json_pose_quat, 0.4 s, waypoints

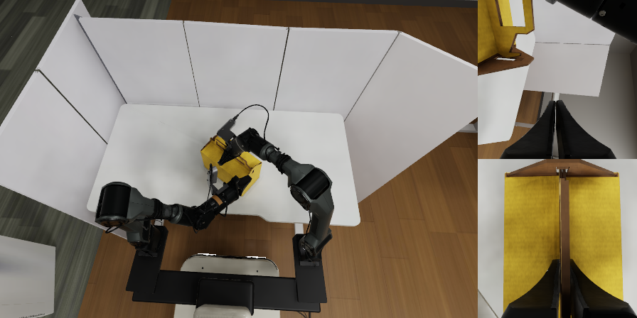R 328 23 178, 25 33 -91, 80 -60 0, 6. L 185 -56 252, 70 -69 -18, 13 -12 98, 0. Camera -153 -38 1067, 46 2 -89, 5 -100 1
{"right": {"position": [0.328, 0.023, 0.178], "rotation": [0.094, -0.876, -0.435, -0.187], "gripper": 0.006}, "left": {"position": [0.185, -0.056, 0.252], "rotation": [0.591, 0.707, 0.301, 0.247], "gripper": 0.000}}

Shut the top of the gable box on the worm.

{"right": {"rotation": [0.094, -0.876, -0.435, -0.186], "gripper": 0.003}, "left": {"position": [0.204, -0.082, 0.183], "rotation": [0.486, 0.697, 0.435, 0.299]}}
